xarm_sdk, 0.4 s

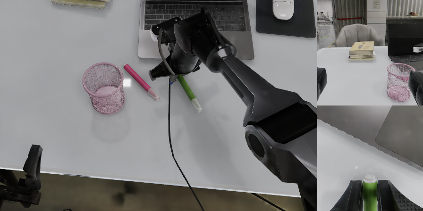R 459 -12 15, 19 10 -98, 50 -86 0, 13. L 180 271 197, 100 -9 2, -9 -99 -6, 89. Camera 8 4 733, 45 3 -89, 7 -100 0
right.set_servo_cartesian([459.4, -12.4, 14.8, 179.7, -12.4, 30.2])
right.set_gripper_position(125)
left.set_servo_cartesian([180.4, 270.8, 196.9, -68.4, -86.5, -116.9])
left.set_gripper_position(850)

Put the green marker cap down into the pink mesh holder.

right.set_servo_cartesian([457.4, -8.4, 66.9, 180.1, -24.3, 31.1])
right.set_gripper_position(44)
